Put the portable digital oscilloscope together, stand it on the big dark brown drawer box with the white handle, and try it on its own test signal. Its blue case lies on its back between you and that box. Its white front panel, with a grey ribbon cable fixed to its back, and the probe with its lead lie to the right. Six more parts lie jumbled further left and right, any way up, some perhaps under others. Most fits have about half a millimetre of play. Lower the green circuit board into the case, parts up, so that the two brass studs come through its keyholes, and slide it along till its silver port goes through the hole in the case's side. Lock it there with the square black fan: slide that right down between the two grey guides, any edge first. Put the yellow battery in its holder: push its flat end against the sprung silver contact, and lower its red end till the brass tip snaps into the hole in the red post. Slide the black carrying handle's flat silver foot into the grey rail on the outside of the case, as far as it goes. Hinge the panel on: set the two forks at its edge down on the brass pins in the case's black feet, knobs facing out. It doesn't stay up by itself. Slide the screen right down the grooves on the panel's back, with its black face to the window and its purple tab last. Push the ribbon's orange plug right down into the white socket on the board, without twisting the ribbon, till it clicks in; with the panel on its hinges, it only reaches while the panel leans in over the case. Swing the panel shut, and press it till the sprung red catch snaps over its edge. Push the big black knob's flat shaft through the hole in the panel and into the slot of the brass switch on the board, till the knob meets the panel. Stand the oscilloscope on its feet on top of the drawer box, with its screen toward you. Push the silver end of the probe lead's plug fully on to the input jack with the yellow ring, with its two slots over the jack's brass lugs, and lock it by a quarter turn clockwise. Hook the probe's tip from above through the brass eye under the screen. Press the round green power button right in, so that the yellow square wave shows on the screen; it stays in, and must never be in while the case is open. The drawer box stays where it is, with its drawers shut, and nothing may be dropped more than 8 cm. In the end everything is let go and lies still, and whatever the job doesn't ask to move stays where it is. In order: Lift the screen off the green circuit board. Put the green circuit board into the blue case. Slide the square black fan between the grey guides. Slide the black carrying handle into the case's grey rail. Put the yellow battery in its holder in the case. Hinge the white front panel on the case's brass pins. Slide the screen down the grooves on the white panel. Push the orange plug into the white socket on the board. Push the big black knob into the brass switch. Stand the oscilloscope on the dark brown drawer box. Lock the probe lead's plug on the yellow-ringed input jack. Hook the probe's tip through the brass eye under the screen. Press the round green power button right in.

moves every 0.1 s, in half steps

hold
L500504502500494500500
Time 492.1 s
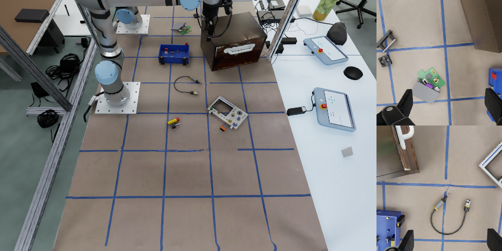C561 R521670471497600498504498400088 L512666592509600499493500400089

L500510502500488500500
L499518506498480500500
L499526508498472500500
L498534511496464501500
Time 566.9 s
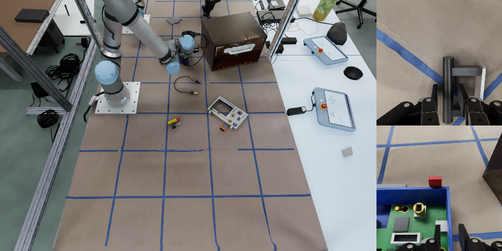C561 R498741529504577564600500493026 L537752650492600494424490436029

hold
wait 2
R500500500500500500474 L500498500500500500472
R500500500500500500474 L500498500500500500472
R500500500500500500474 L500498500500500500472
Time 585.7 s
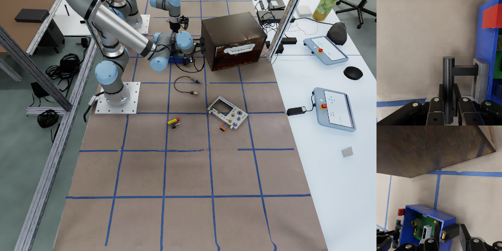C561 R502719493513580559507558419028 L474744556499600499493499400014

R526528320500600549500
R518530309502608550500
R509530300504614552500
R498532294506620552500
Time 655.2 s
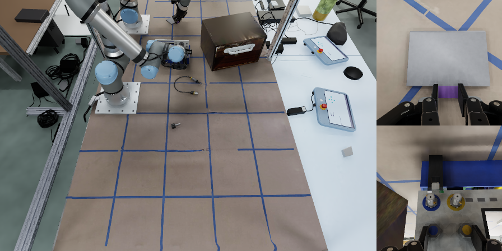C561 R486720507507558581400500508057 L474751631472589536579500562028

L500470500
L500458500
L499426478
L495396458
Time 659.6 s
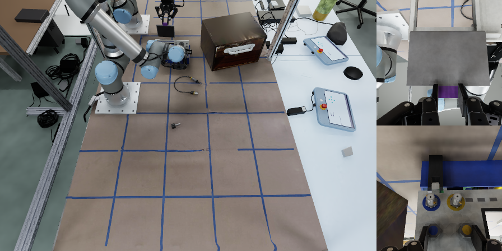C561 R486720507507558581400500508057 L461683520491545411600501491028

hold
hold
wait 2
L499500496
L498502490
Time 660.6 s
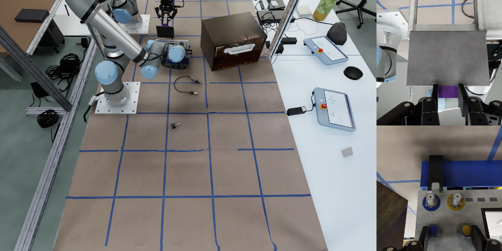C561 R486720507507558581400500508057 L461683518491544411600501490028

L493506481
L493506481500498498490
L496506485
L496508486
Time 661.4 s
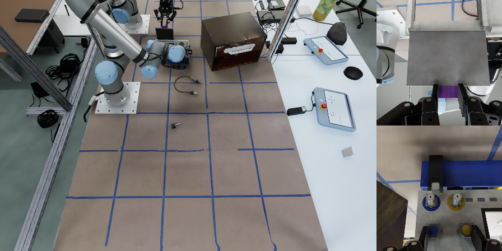C561 R486720507507558581400500508057 L460684514492544411600499491028

L499510496
L500512498
L498512498
L498512500
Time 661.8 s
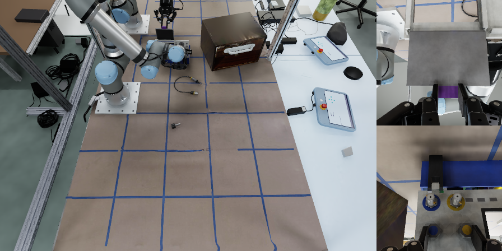C561 R486720507507558581400500508057 L460685514492544411600499491028

L498512500
L498512500
L498512500
L498512500
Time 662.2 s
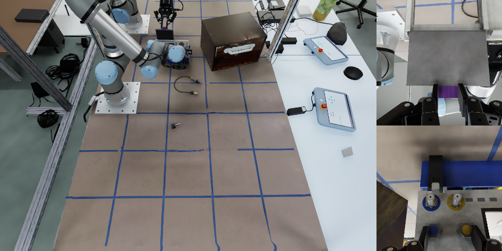C561 R486720507507558581400500508057 L460686514492544411600499491028

L498516500
L498520502502500502490
L500524502
L500500500500500500490
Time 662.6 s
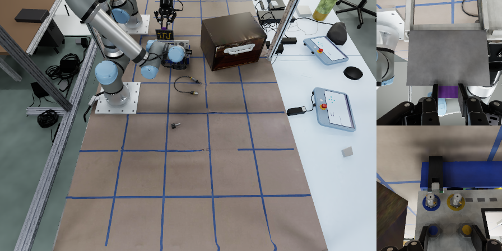C561 R486720507507558581400500508057 L460686513492543410600499491028

hold
R498496502
R498496502
L500496500
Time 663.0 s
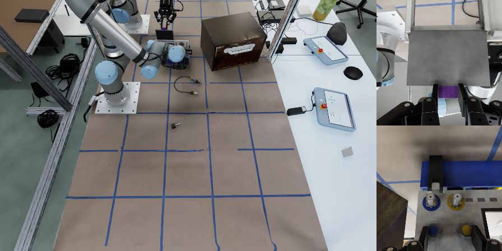C561 R486720507507558581400500508057 L460686513492544410600499491028

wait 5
L500490502
L501482504
L501482506
L501486508
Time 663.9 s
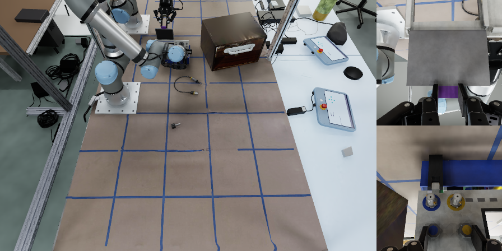C561 R486719507507558581400500508057 L460684514492543410600499491028

L501492508
L501496508
L501498508
L502500510500500502490
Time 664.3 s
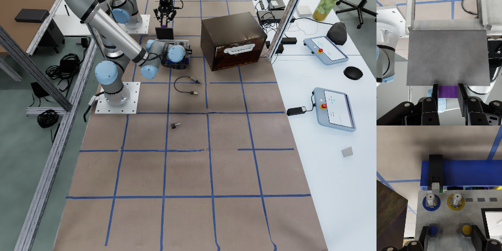C561 R486719507507558581400500508057 L460683515492543410600499491028

L502500510
L502500510
L502500510
L501500508
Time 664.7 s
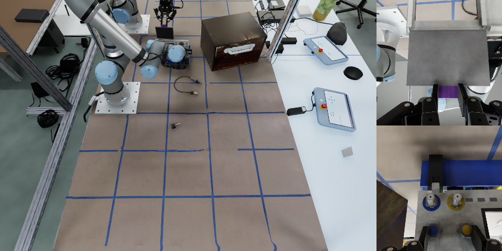C561 R486719507507558581400500508057 L460683516492543410600500491028

L501502506
L501502504
hold
hold
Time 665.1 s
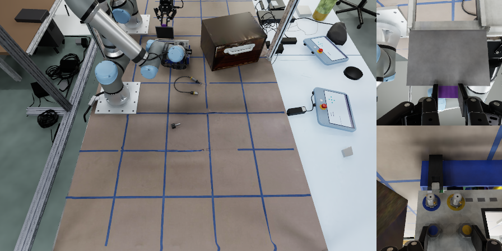C561 R486719507507558581400500508057 L460683516492543410600500491028

hold
L500504498498502500490
L499508492496502503490
L498508490
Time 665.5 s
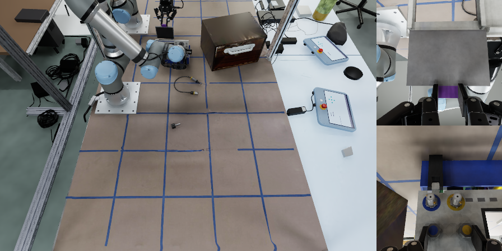C561 R486720507507558581400500508057 L460683516491543410600500490028

L498510488
L498508488
L496508488
L496508490
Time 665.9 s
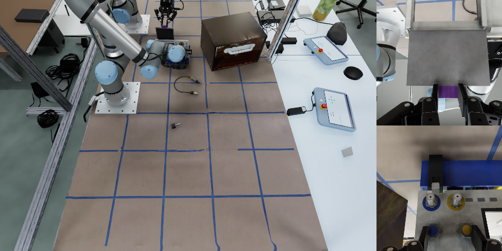C561 R486720507507558581400500508057 L460684515491542410599500490028

L497508492
L497510494
L497510494
L497510496
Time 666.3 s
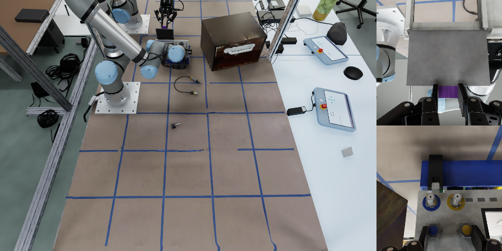C561 R486720507507558581400500508057 L460685514491542410599500490028

L497510496
L496510499
L496510499
L496512499
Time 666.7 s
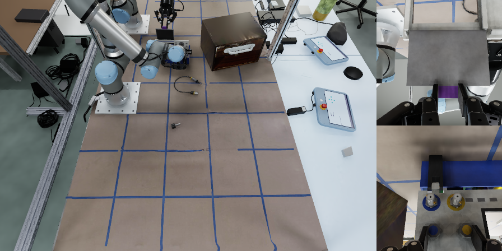C561 R486720507507558581400500508057 L460685514491542410599500490028

L496514499
L496518499
L496520499
L500500500500500500490
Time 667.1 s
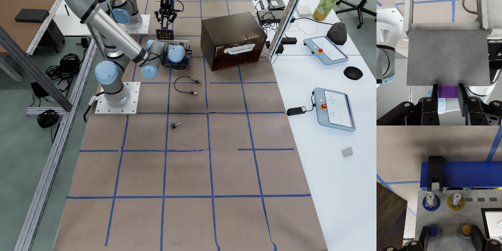C561 R486720507507558581400500508057 L460686514491541409599499490028

R502498502
R502496502 L500498502
R502496502
R502498502
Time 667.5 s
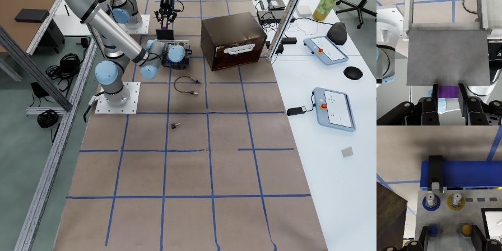C561 R486720507507558581400500508057 L460685514491541409599499490028

hold
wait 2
L498492500
L498484500
L498484502
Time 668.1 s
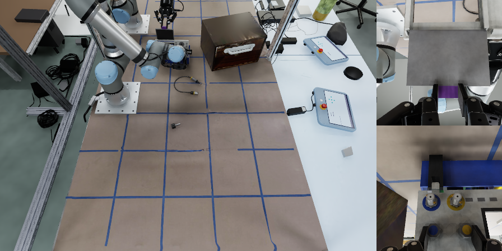C561 R486720507507558582400500508057 L460685514491541409599500490028

L499486504
L499490506
L499492506
L499494508
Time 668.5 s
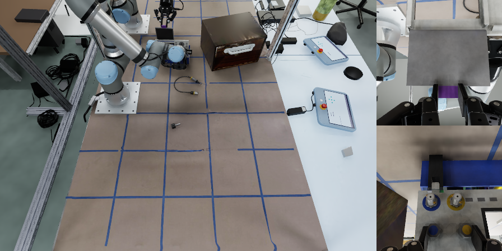C561 R486720507507558582400500508057 L460684515491541409599500490028

L499494508500500500490
L499496508
L499496508502498502490
L501496506
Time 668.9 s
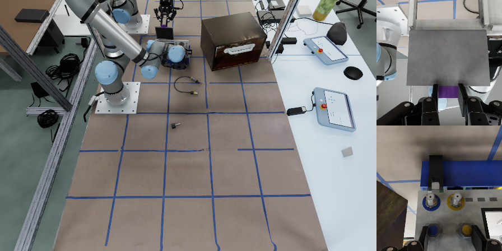C561 R486720507507558581400500508057 L460683516491542410599500490028

L501498504
hold
hold
hold
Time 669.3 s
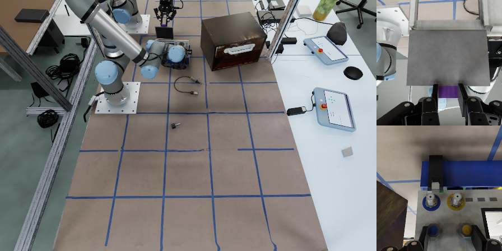C561 R486720507507558581400500508057 L460683516491542410600501491028

hold
L502502498498500498490
L501506494496500499490
L501508492
L498512490
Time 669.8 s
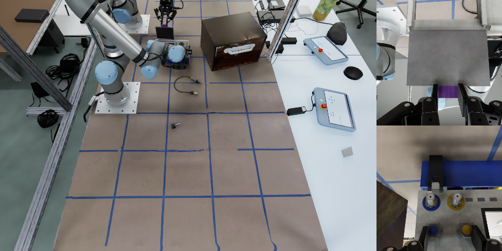C561 R486720507507558581400500508057 L460683516492542409600500491028

L498512490
L496510490
L496510490
L497508492
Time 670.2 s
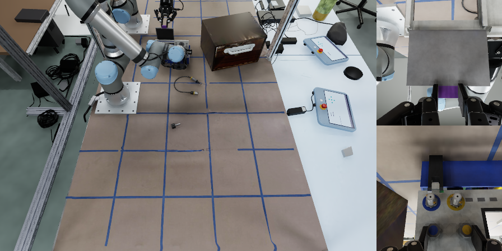C561 R486720507507558581400500508057 L460684515492541409600500491028

L497510492
L497510494
L495510497
L496510499
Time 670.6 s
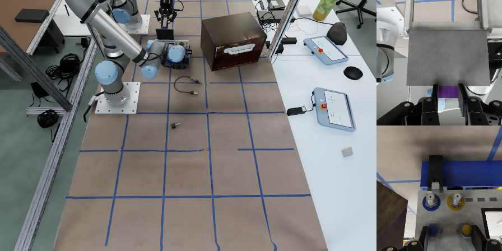C561 R486720507507558581400500508057 L460685514492541409600500491028

L496510499
L496512499
L498512498
L498512498
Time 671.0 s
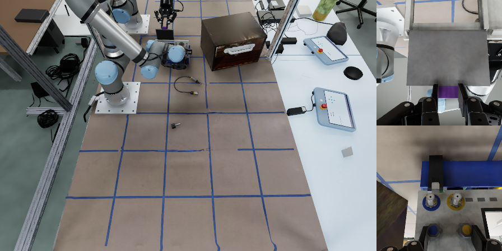C561 R486720507507558581400500508057 L460686514492541409600500491028

L498516498
L498520498
L500500500
R498498502 L500500500500500500490
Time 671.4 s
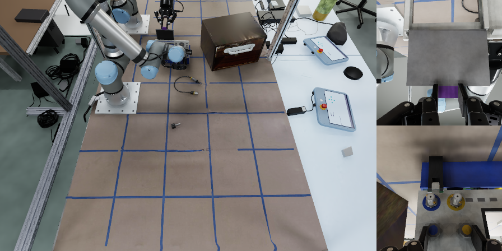C561 R486720507507558581400500508057 L460686514492540409600499491028

R499496504 L498498502
R499496504
hold
hold
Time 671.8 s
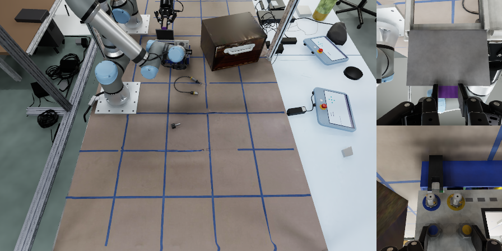C561 R486720507507558581400500508057 L460686514492540409600500491028

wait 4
L500492500
L500484502
L501484504
L501486504
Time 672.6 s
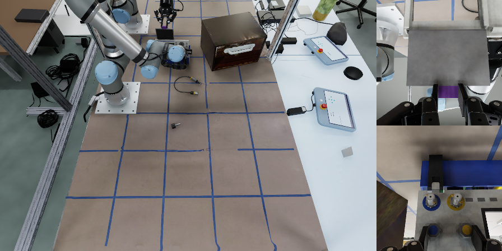C561 R486720507507558581400500508057 L460684514492540409600499491028

L499492506
L499494506
L499496508502502500490
L499498508
